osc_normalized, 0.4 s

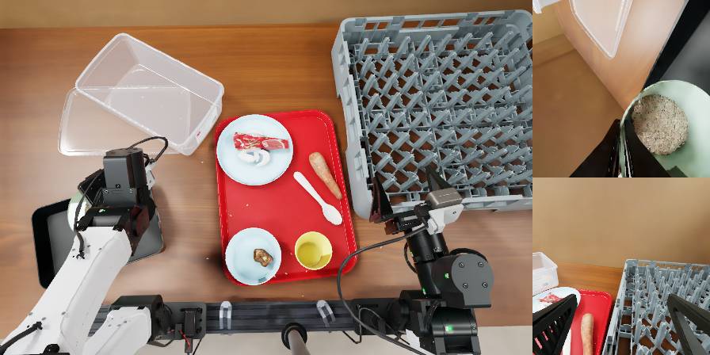R 240 -219 222, 98 18 1, 18 -98 2, 94. L 257 374 128, 38 73 -57, -62 -26 -74, 6. Camera 65 29 789, 30 -1 -95, -2 -100 0

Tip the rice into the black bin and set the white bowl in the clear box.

[0.000, 0.000, 0.000, 0.000, 0.000, 0.000, -1.00, -0.001, -0.117, -0.020, 0.314, 0.000, 0.000, 1.00]
